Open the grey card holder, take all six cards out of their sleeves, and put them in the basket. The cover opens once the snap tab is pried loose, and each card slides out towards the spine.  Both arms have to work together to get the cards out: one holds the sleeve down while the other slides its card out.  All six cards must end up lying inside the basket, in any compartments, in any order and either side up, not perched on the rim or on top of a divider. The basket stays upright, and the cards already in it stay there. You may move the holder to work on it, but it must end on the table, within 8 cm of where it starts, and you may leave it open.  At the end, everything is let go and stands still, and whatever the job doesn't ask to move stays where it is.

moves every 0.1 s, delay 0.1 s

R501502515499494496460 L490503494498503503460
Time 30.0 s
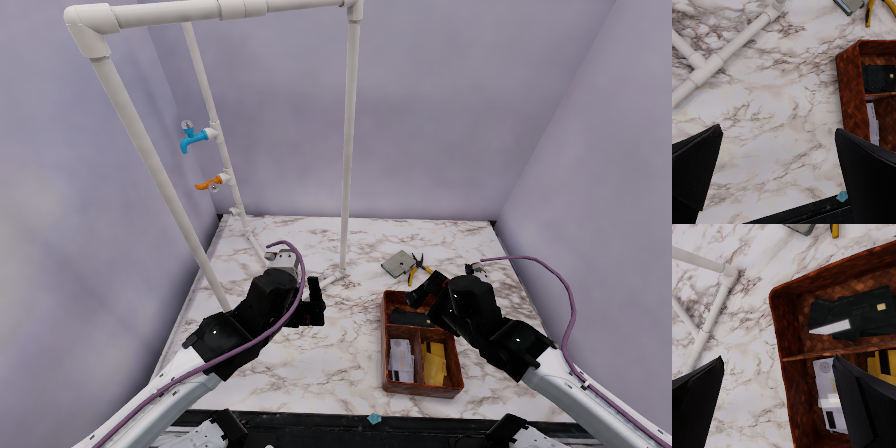C545 R555664345488553584579556476089 L480647340532556576594474480088

R502503529497489493460 L480506488496505507460
R501502533497488492462 L478507486496506507461
R497491541500483492489 L475508482496508509489
R492482544503479493494 L475510480495511510493
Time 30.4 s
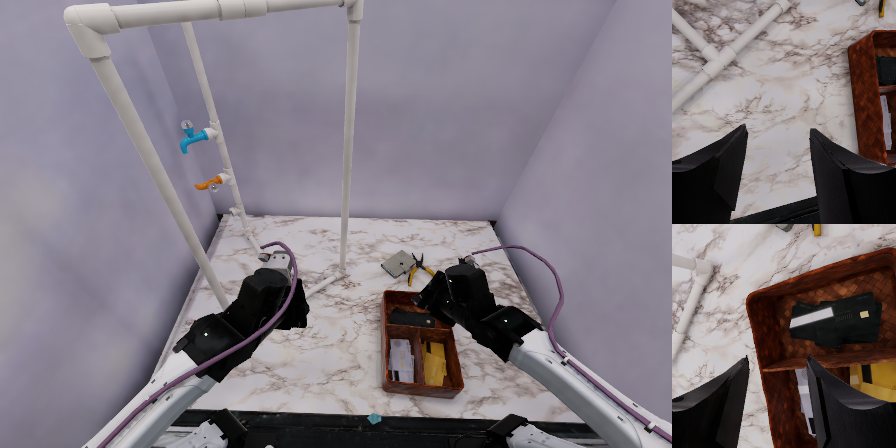C545 R558671351489563577584547474044 L474648339531559574595477479043

R493476541506480495500 L478511482495510510500
R496481545505480493500 L476512480494511511500
R495486544503478491500 L476513478494512511500
R495485540504481492500 L479511481494511510500
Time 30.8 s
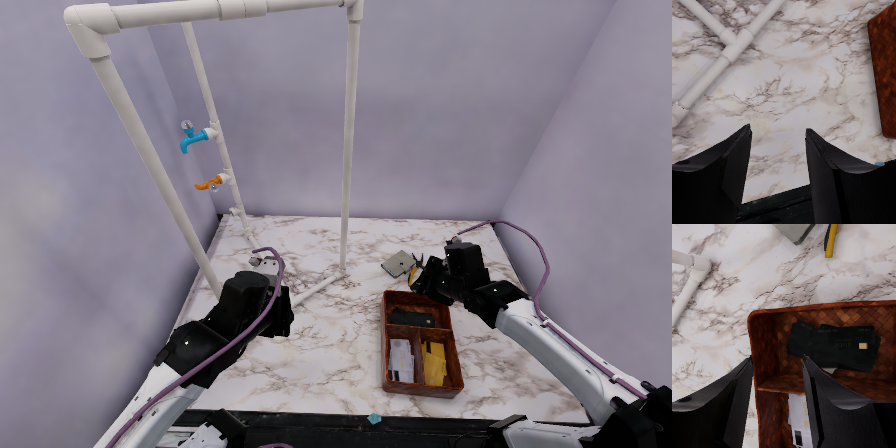C545 R558671361481566573590542486041 L467650335530565570595484474040

R497487542502480491500 L478511479494512510500
R499491539501479490500 L478512478494514511500
R500489535501481492500 L481510481495512509500
R500497537500481490500 L479509479494513510500
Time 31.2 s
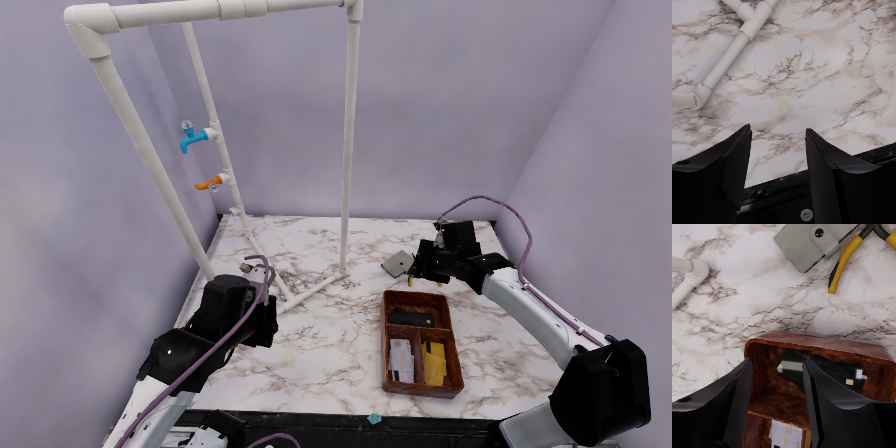C545 R558670374475569568594534500041 L459652331527571565595492469040

R500504534499479489500 L479510478494515510500
R498502530499482491500 L481508481495513508500
R499508532499481490500 L491503486497511505500
R500513530498481490500 L502499491499510502500
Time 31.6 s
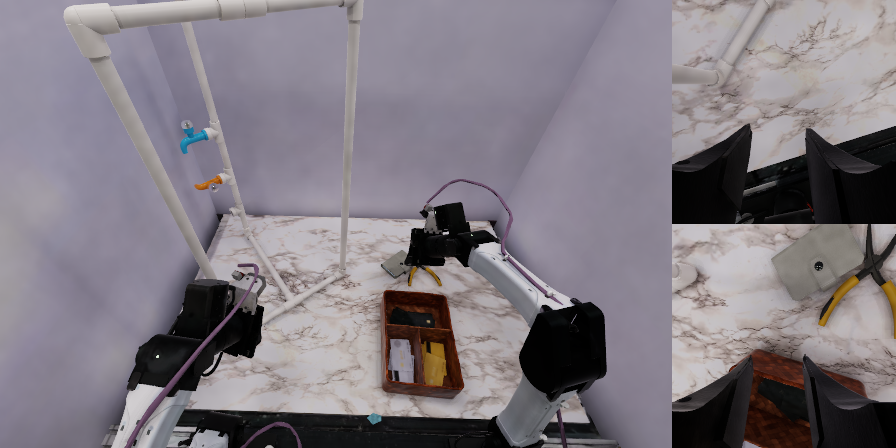C545 R559674384471574561596526514041 L451656327524577559593498464040

R499507528500482491500 L506497495500508501500
R499511531499482491500 L505495497501506500500
R500514530498481490500 L505495498501505499500
R500509528499483491500 L504494499502504499500
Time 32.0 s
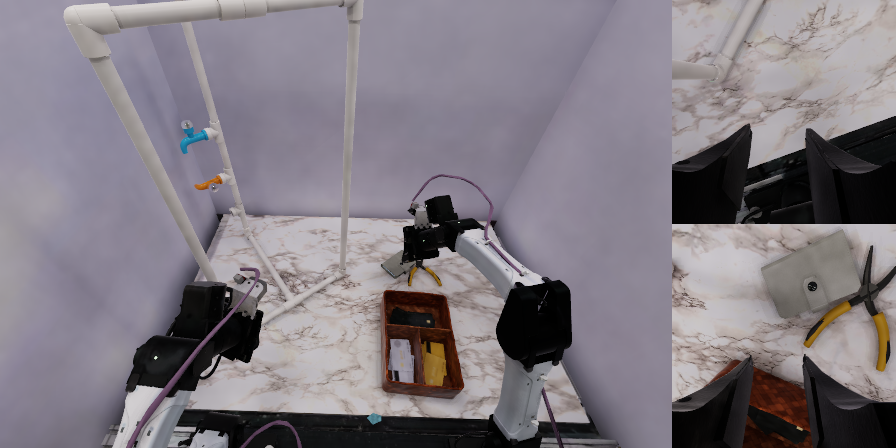C545 R559680393469579553594519527041 L451657325525578557592500460040

R501515528498481490500 L504494500502503499500
R501520524496480489500 L502494500
R501514521497483491500 L501494501
R500519514497483492500 L501494501
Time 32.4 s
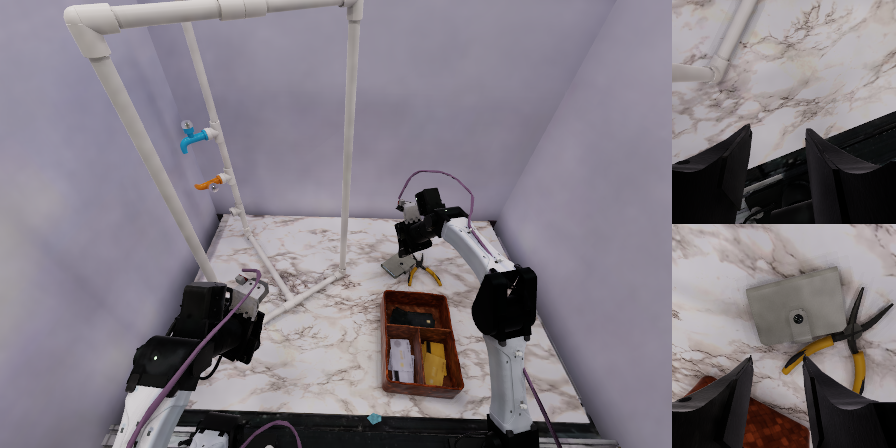C545 R559686403469583547590511542041 L452657325527578556590499457040

R500522503495485492500 L500495501
R499518503497485493500 L500498501
R497515505498487494500
R499509502499490496500
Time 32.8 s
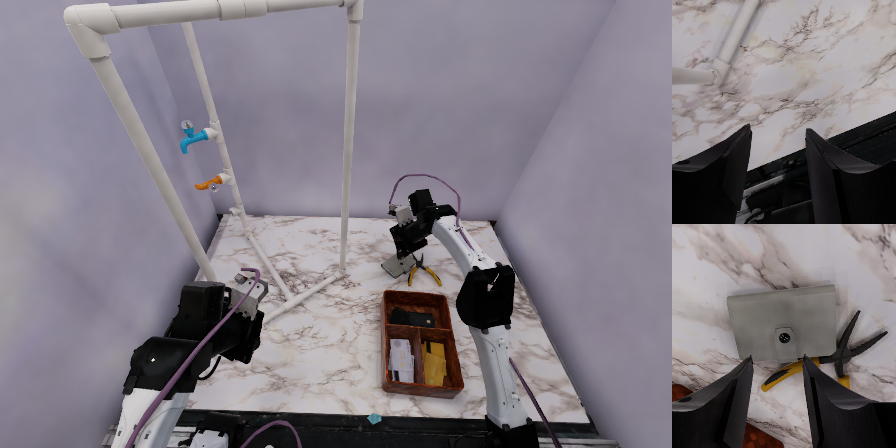C545 R560694406470587539585506552041 L452655325528577557590499457040

R498506501500493497500
R498504499501495499500
R497504500501496499500
R497506500501497500500
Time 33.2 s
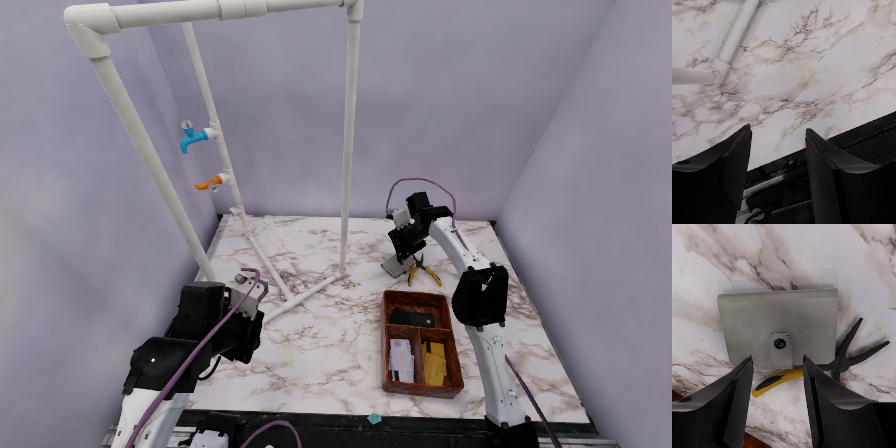C545 R561699406470589535583505556041 L452655325528577557590499457040

R496502503503497500500
R496503504503497500500
R496501505504497501500
R495495507505497501500
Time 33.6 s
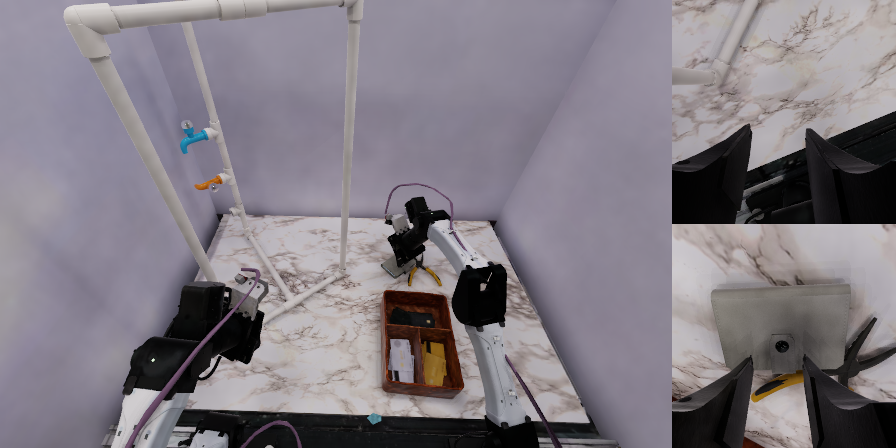C545 R561703405471590533582506556041 L452655325528577557590499457040

R495494506505498501500
R495490506505498501500
R495489506505498501500
R495488505505498501500
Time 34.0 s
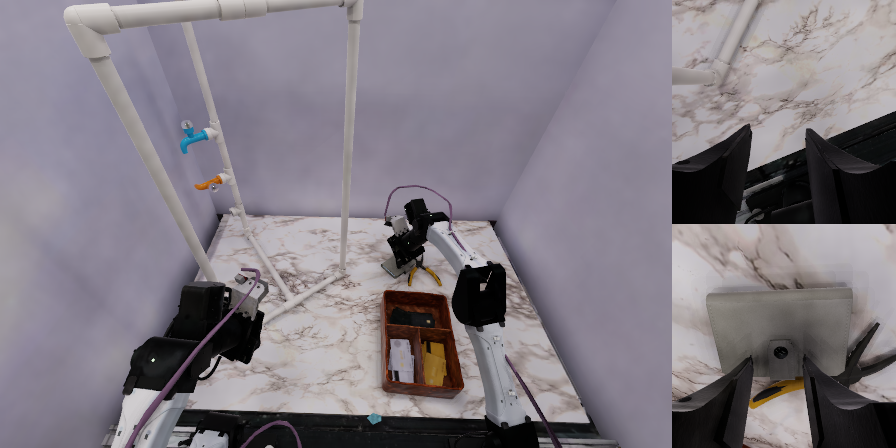C545 R561705405471590533582506556041 L452655325528577557590499457040

R495487506505498501500
R495488505504498501500
R496487503504498501500
R496488503503498501500
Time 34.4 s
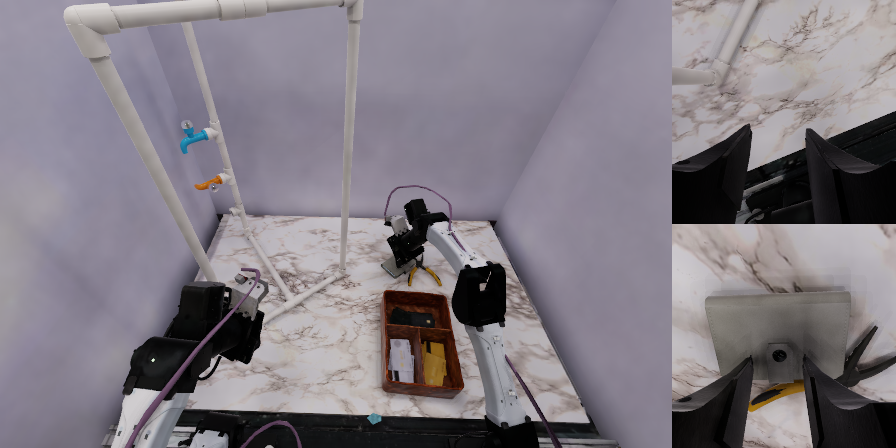C545 R561705406471590533582506557041 L452655325528577557590499457040

R497488503503499501500
R498489502
R499491502
R499493502
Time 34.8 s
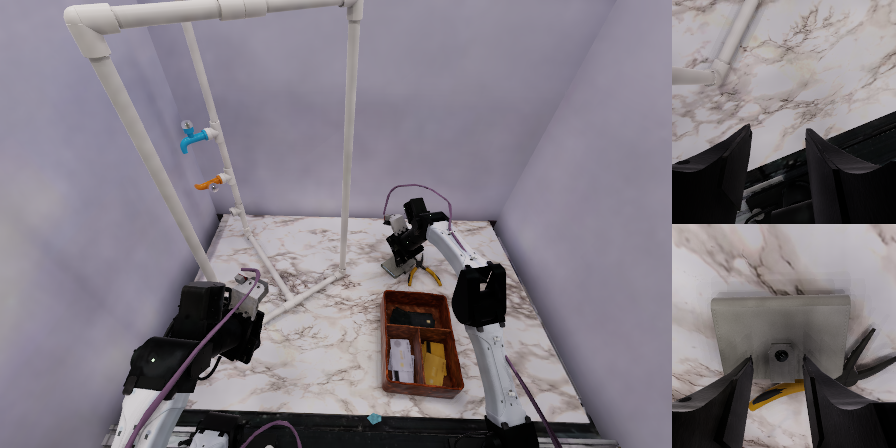C545 R560703406470589535581505558041 L452655325528577557590499457040

R500495501
R500497501
hold
hold
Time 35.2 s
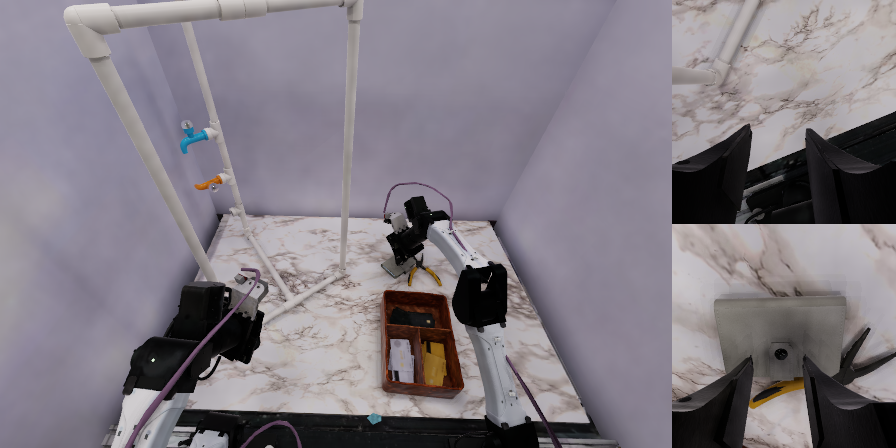C545 R560702407470588536581504558041 L452655325528577557590500457040

hold
R501503498
R501503498
R501503498
R501503498
R501503498
R501503498
R501503498
R502505498
R503508498
R505510498499499500500
R504512498
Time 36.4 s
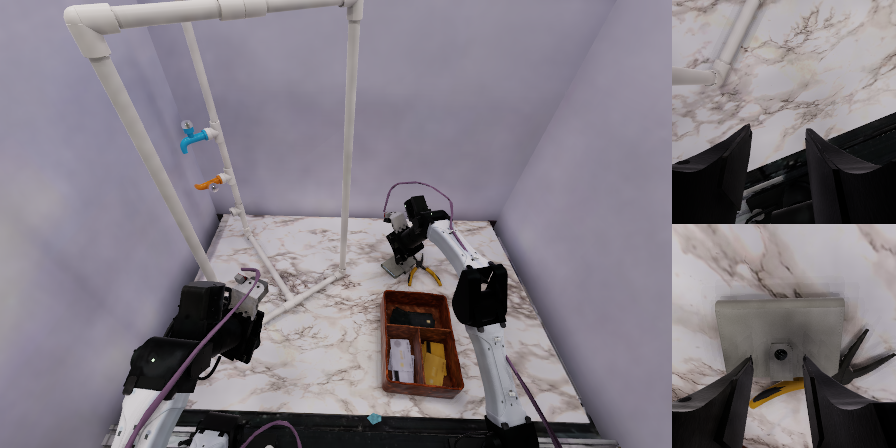C545 R560702406469588536581504558041 L452655325528577557590500457040

R504511501
R502509504
R501508505
R501508506503500500500
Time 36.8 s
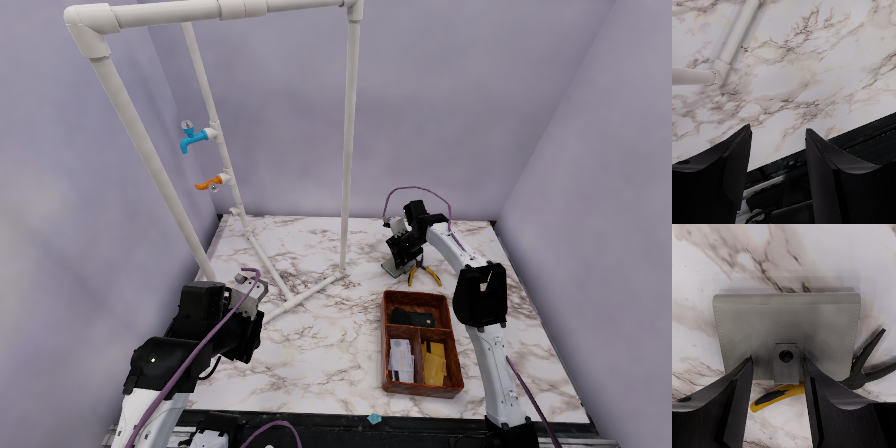C545 R560705405469589533581506559041 L452655325528577557590500457040

R501508506503500500500
R502511506
R503513506
R503516506
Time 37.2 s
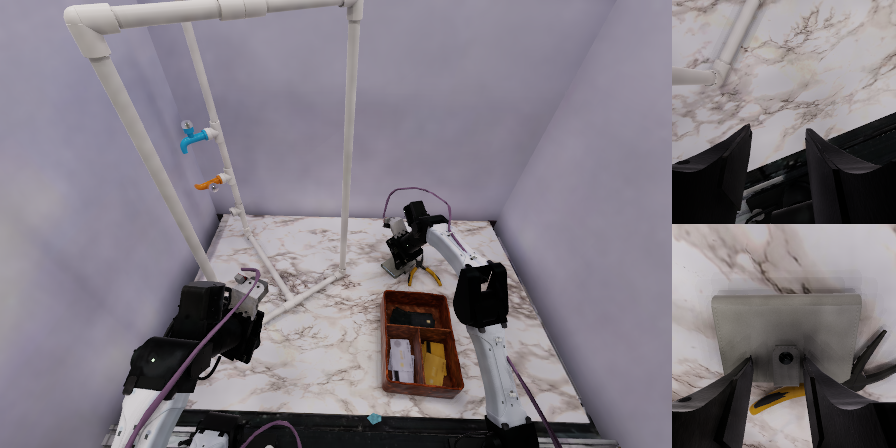C545 R560706405469589534581506559041 L452655325528577557590500457040

R502519506
R500500500500500500500
hold
hold
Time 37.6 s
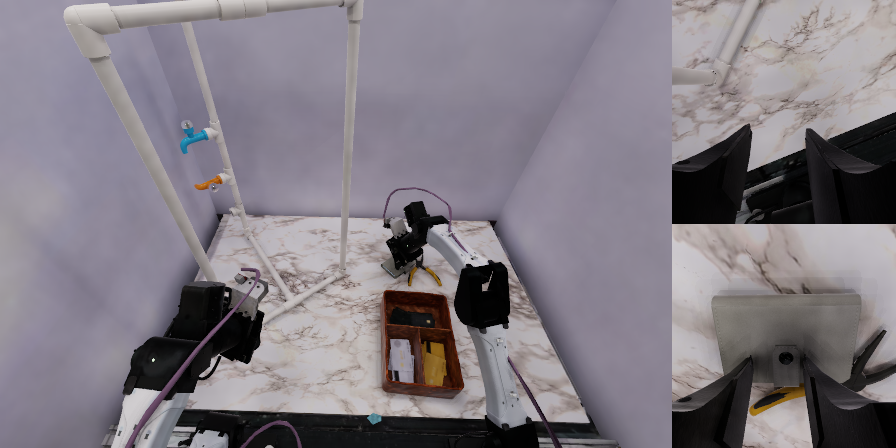C545 R560706405469589535580505559041 L452655325528577557590500457040

hold
R501501501500500500460
R501501501500500500460
R502502500500500500473
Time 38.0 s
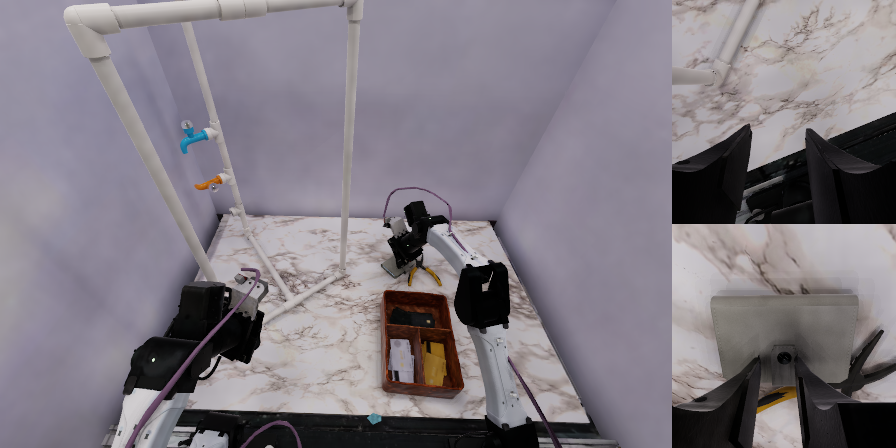C545 R560705405469588535580505559023 L452655325528577557590500457040

R501502499499500500483
R501502499499500500483
R500502499499500500483
R500502499
R500502499
R500502500
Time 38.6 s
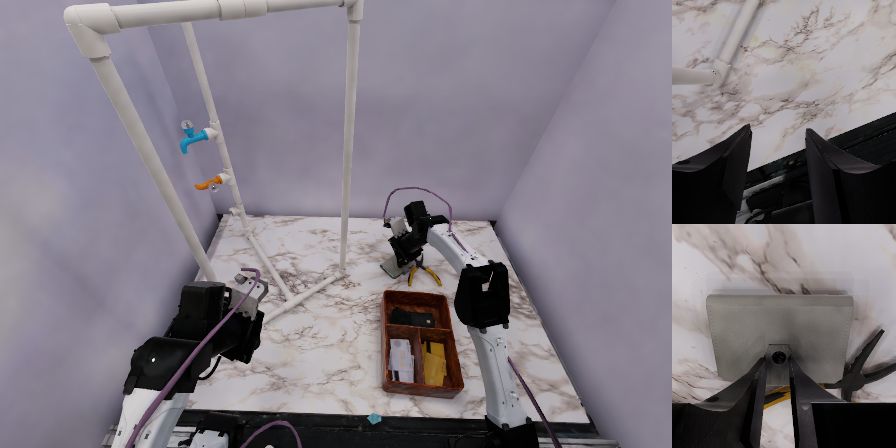C545 R560705405469588535580505559019 L452655325528577557590500457040

hold
R500502501
R500502502
R499502503
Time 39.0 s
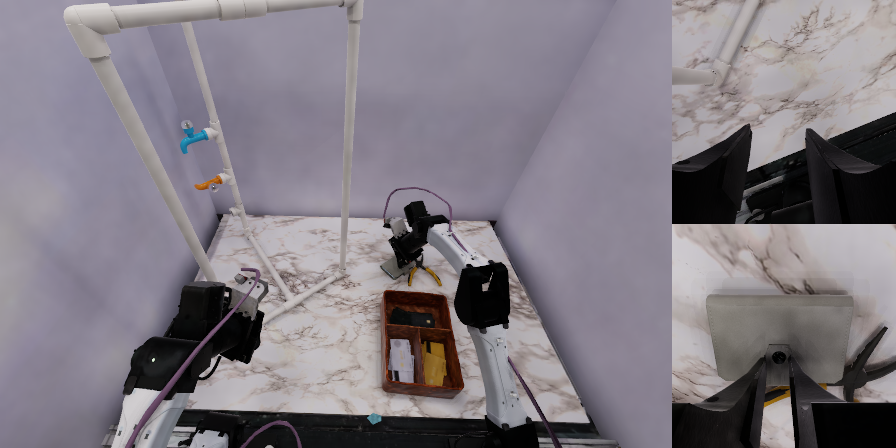C545 R560705404469589534580506559019 L452655325528577557590500457040

R499502503
R499502503
R500503502
R500504501
R500504501
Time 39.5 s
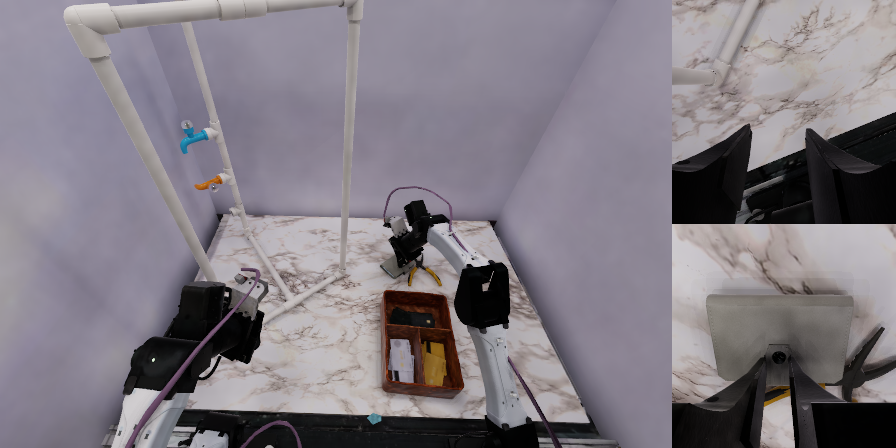C545 R560705404469589534580506559011 L452655325528577557590500457040

R500504501
R500504501
R500504500
R500500500
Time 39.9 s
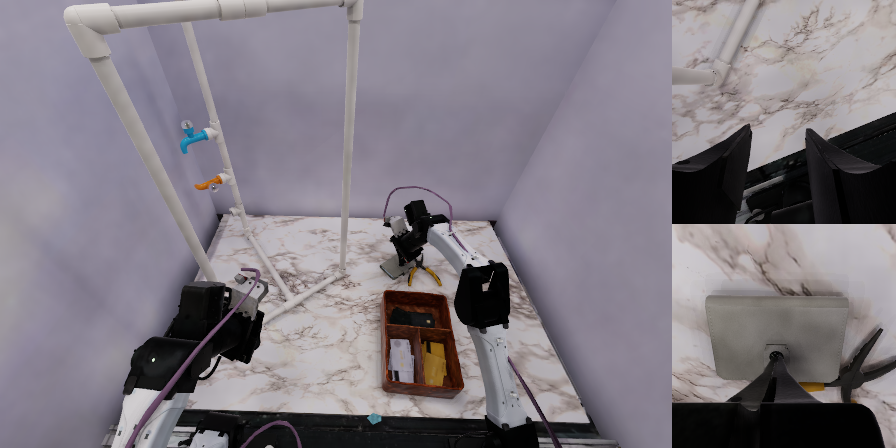C545 R560705405469588535580505559000 L452655325528577557590500457040

R500500500
hold
hold
R500499498
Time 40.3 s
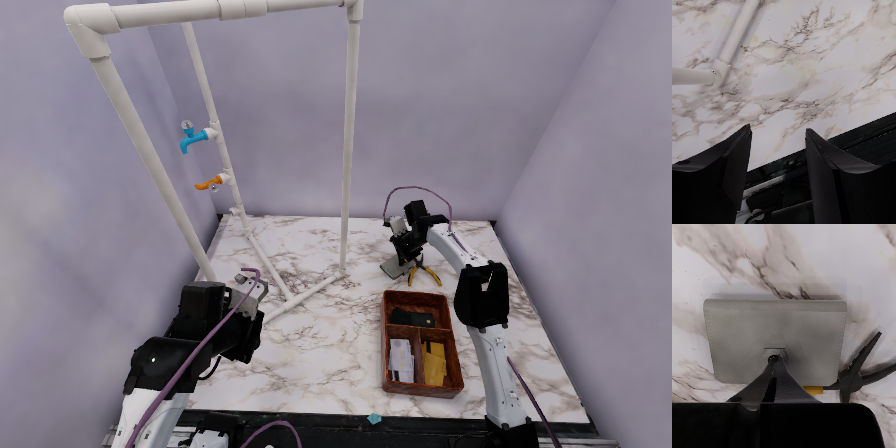C545 R560705406469588535580505559000 L452655325528577557590500457040

R501498498
R501498498
R501499497
R501501496
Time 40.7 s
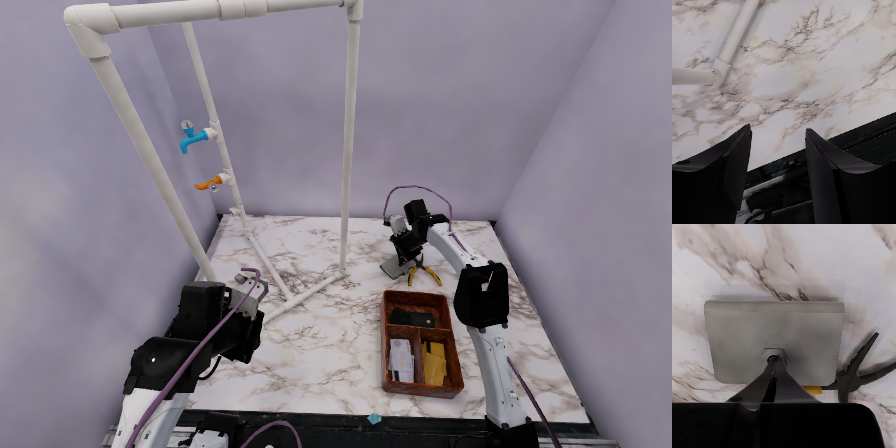C545 R559704406468588536580505559000 L452655325528577557590500457040

R500502496
R501502497
R500502498
hold
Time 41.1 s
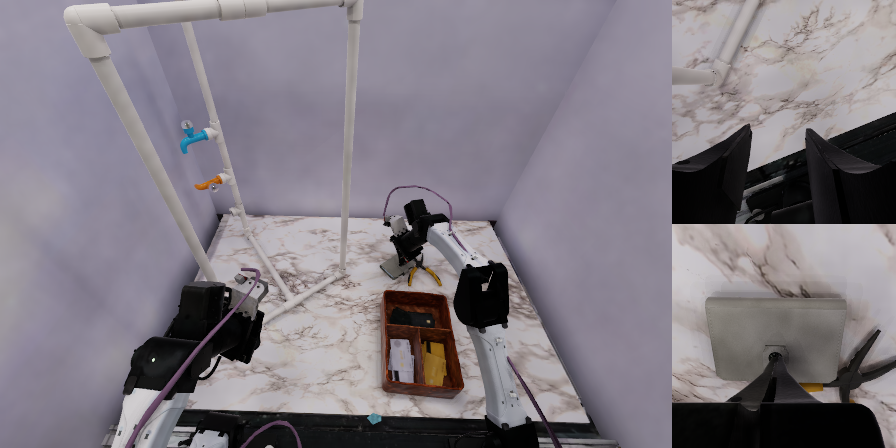C545 R560704405469588535580505559000 L452655325528577557590500457040

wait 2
R501490500501500500500
R501478500502500500500
R504466492505500503500
R506454486510500506500
R507450483512500508500
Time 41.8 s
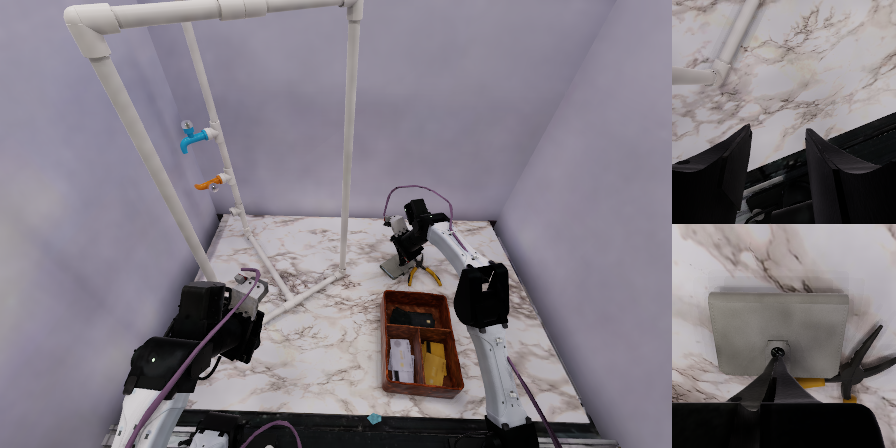C545 R560704403469589533580507559000 L452655325528577557590500457040

R507436485517501510500
R505429494522501512500
R504439492520500511500
R501449484517499510500
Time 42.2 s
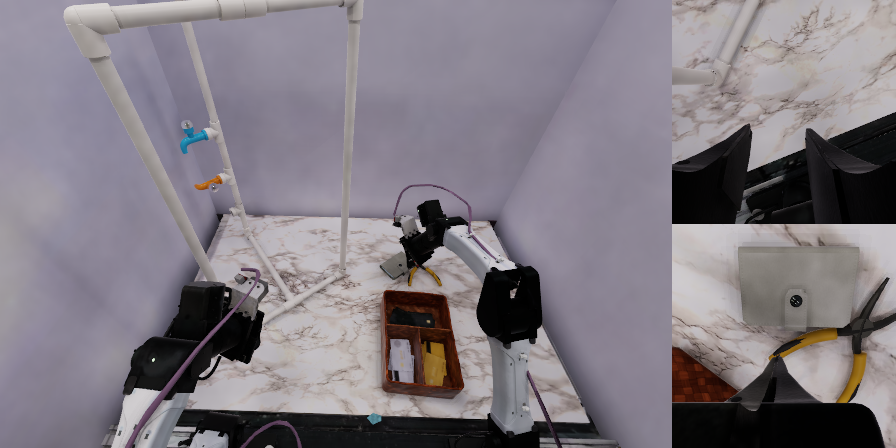C545 R563692394463585539580508559000 L452655325528577557590500457040

R499456478514498508500
R498460470512498507500
R497465479511498506500
R497463479512498506500 L511500510501503499540
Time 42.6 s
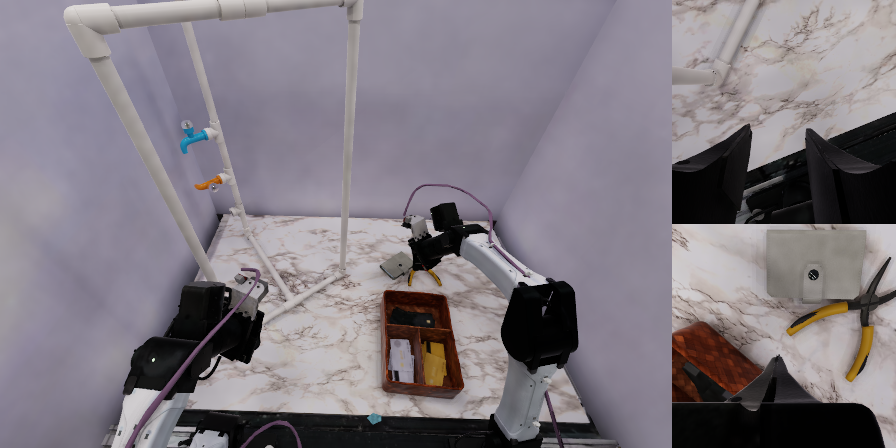C545 R563684385458580544579508561000 L452655325528577557590500457040

R497463477512498507500 L522500520502506498540
R498466468510498507500 L532499530503509498539
R498468475509498506500 L525499528503505498511
R492470476510498506500 L524498531505504498507
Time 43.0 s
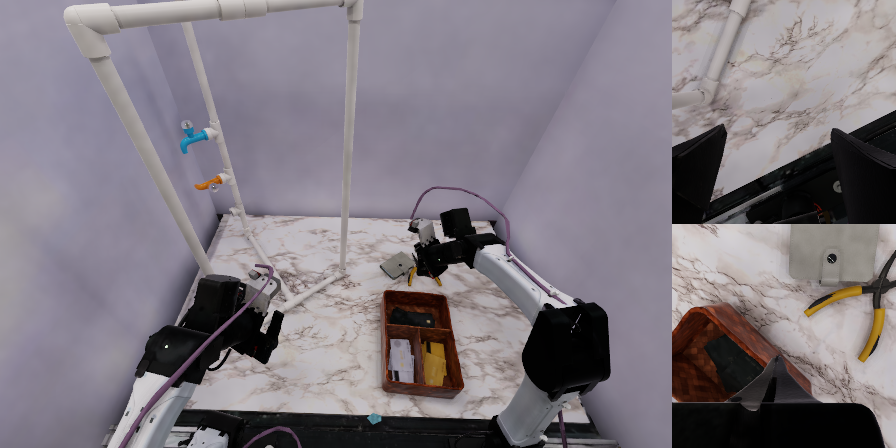C545 R563677376454575547578508563000 L459656329534577554586498449085

R487478473510498506500 L525494533507504497500
R483487463508498506500 L531493536508507496500
R483486470507498506500 L526492530507506497500
R480482474510498507500 L527491533507506496500
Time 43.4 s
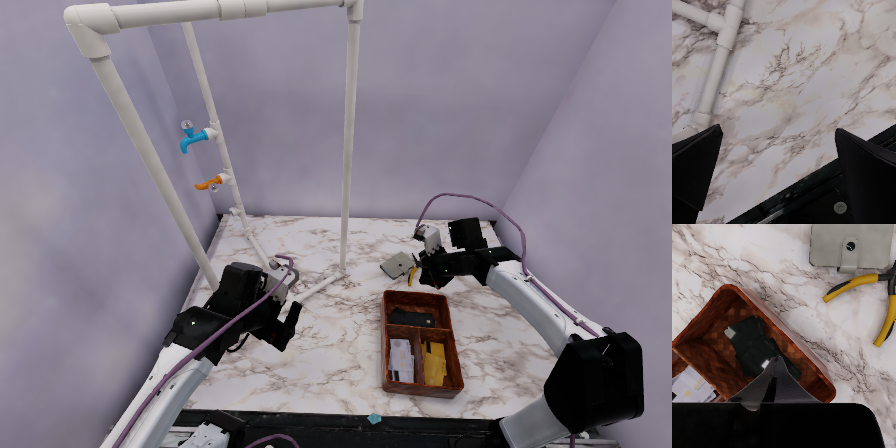C545 R561674366451572549576508564000 L467658337538576552582498443088

R479483475510499507500 L530488534508507496500
R476489466509498507500 L535483538510509494500
R480488473508499506500 L531480532510508494500
R481486476510500506500 L533478534511507494500
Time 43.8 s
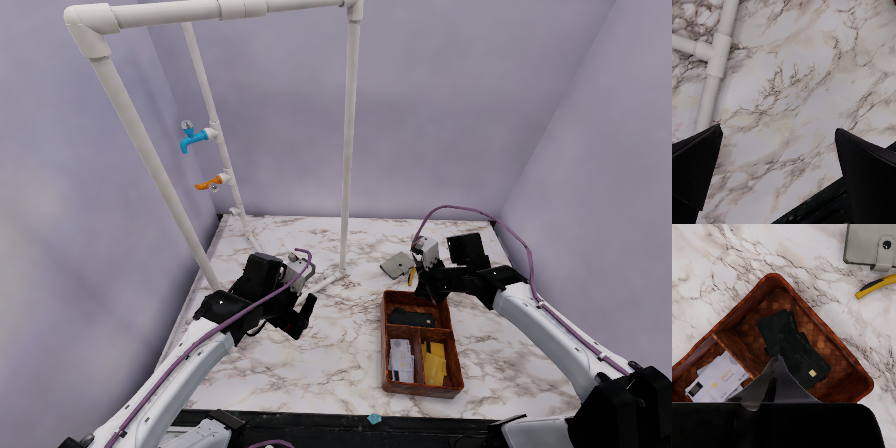C545 R555672355446568550573509567000 L475662345542576549578497438088

R482488476510501506500 L536478534511507493500
R480492469509501506500 L542480537511508493500
R484491476508501505500 L534482532509506494500
R481491481509502506500 L534484531509505494500
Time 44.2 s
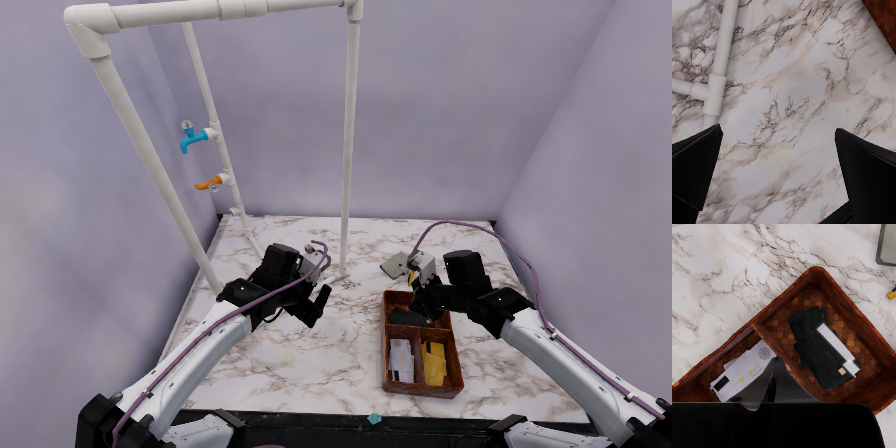C545 R548671344442564550570508570000 L485663352546574549574498433088

R477495484509503506500 L536484532509504493500
R470501479508502507500 L542485535509503493500
R476499485508503506500 L535486530508502494500
R475496490509504507500 L534485531508501494500
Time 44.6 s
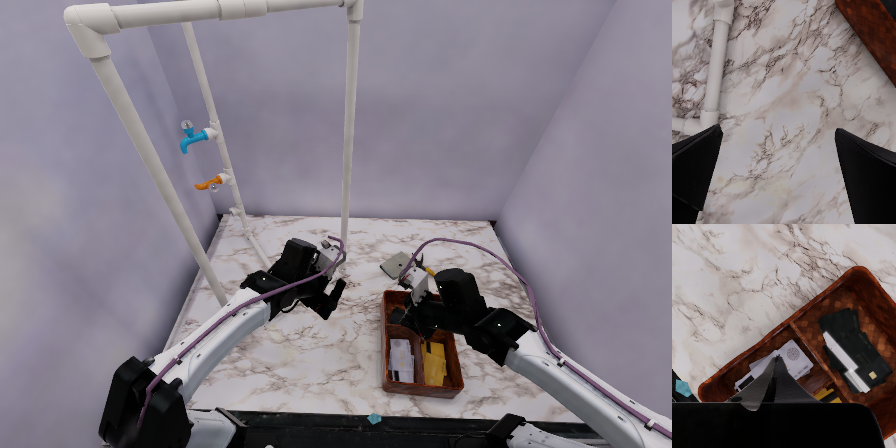C545 R541672335438561550567508573000 L494665359550572548571498429088

R472496492510505508500 L534484534509500494500
R465499487510503509500 L539484539509500494500
R471498491509504508500 L533486533508500494500
R471495494509505509500 L533487532508499494500
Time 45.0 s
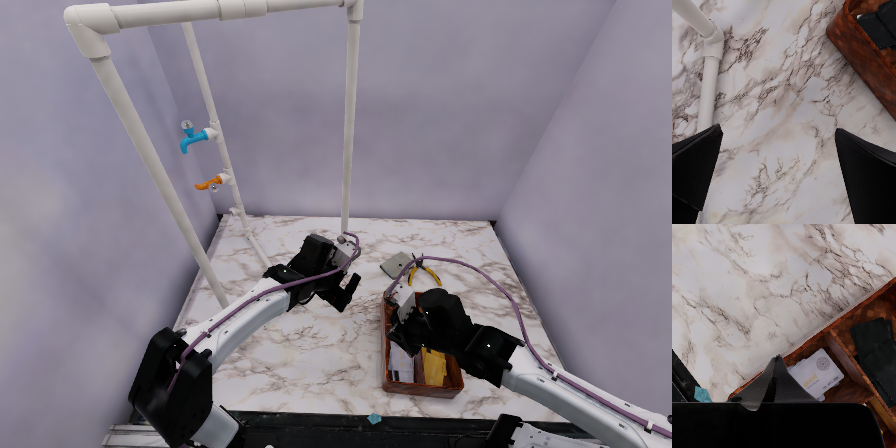C545 R532676328436558550565507576000 L504668365553570548569498427088

R469494495510506510500 L533486533508499494500
R463498489510504510500 L540485538509500494500
R471500492508504509500 L534485534508500494500
R476502496507506509500 L533487532508500495500
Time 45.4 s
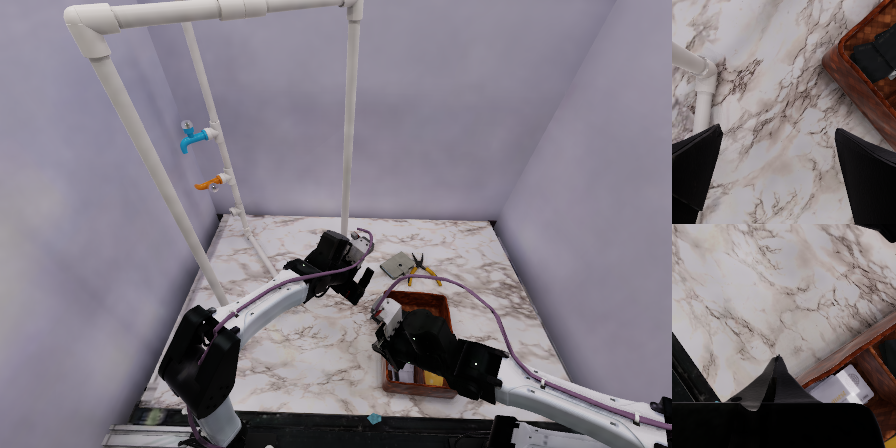C545 R522678322432553551562505578000 L514671372555568549568498426088

R478502499507507510500 L533487533508499495500
R475506495508505510500 L539486537508500494500
R479504495507504509500 L533486532507500494500
R482505498507504510500 L532489531507500495500
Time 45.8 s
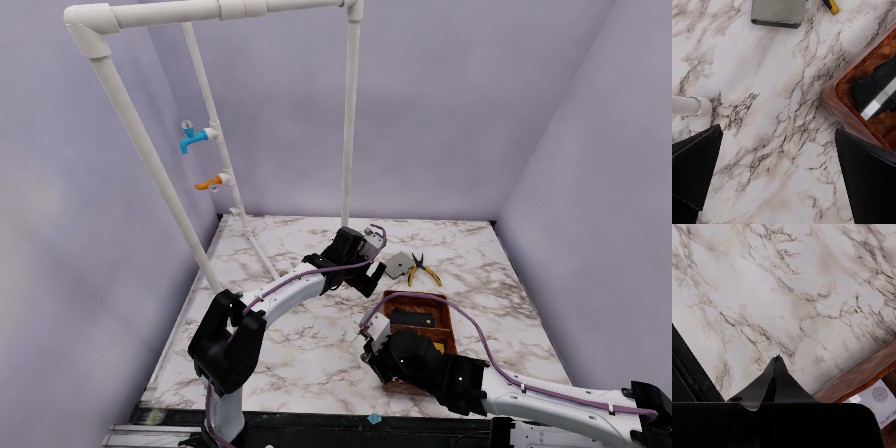C545 R516683318431550552562503578000 L523673379557566549567498425088

R483504500507505511500 L532490532507500495500
R481508497507504511500 L539490536507501494500
R485505498505504510500 L531489529507501495500
R489495503505504510500 L526496528505502495500
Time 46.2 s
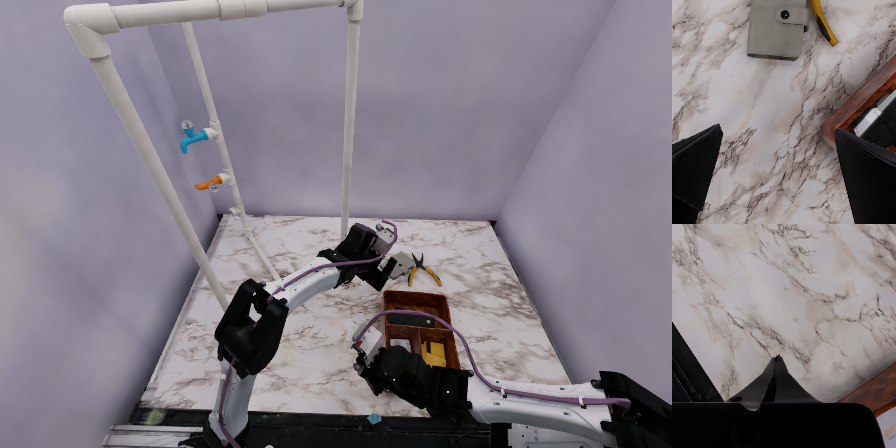C545 R512689315430548553561502579000 L532677387559564550565499424088

R492486507505505510500 L524499529505503496500
R494484507504504509500 L526499533506504495500
R496488506503504507500 L528504535505505495500
R497490505503504506500 L527507533505506496500
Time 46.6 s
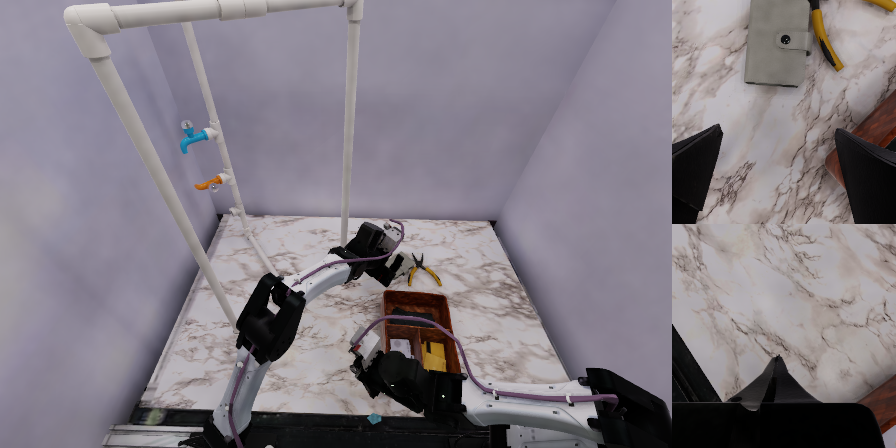C545 R510689315429544555562503578000 L539682393560563549565498424088

R498491504502503506500 L527503532505507496500
R499494502502502504500 L524501528505506496500
R499496501 L520499524505505497500
R499496500 L515498520504505497500
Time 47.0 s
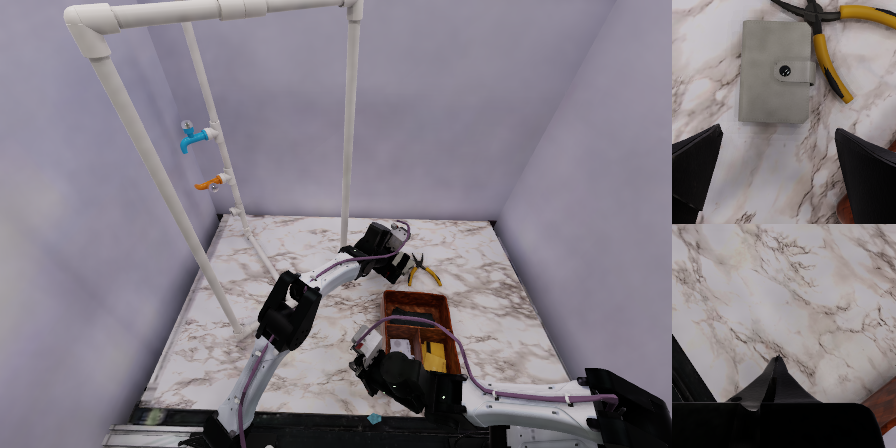C545 R510688317429540558564504577000 L547689401563561548562498421088

R499497500 L512496516503504498500
R500498499 L509496513502503499500
L507495511502503499500
L506494511502502499500
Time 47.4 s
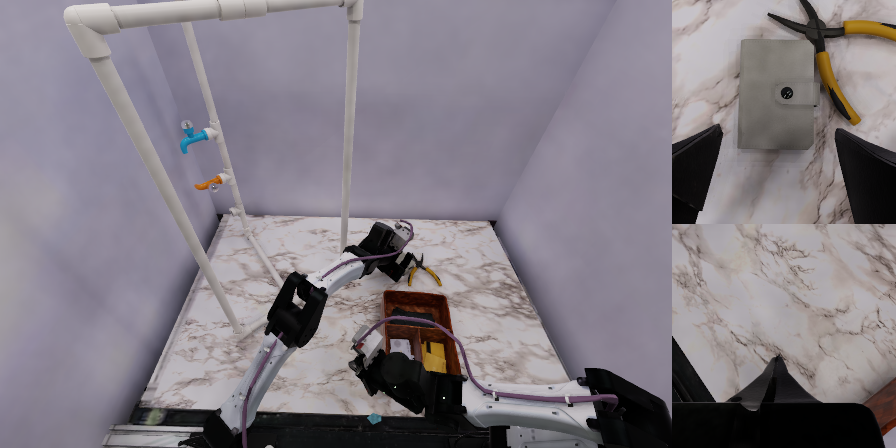C545 R509687317429539558565504576000 L551692405565560547560498420088

L506495509502502499500
L506495509502502499500
L506495509
L505494509
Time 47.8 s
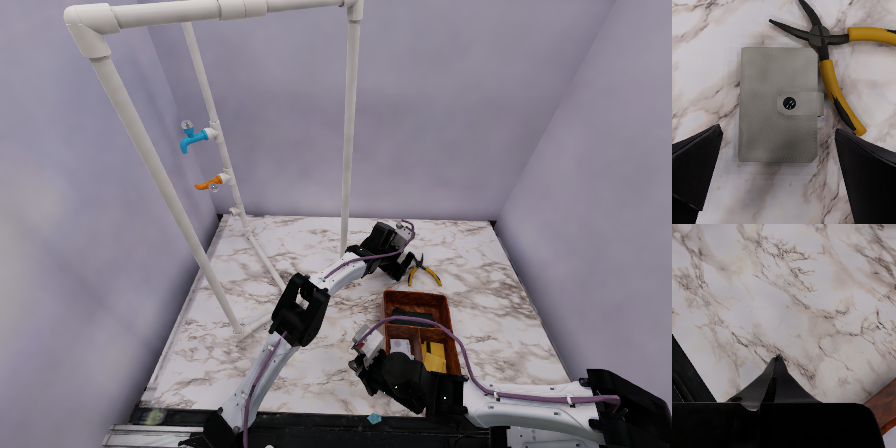C545 R509687317428538558564504576000 L553694406565559547560498420088

L504492507
L502490505
L501489504
L501488504
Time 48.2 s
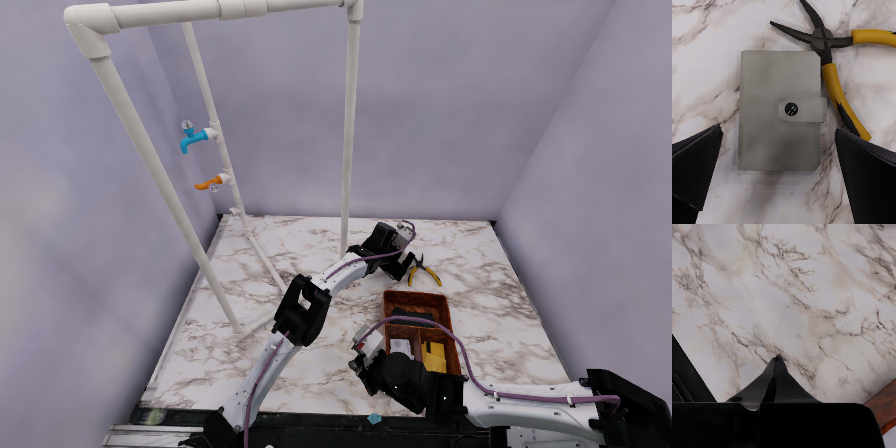C545 R509687317428538558564504576000 L554695407565559547560498420088

L501488504
L501489504
L501489504
L501493502
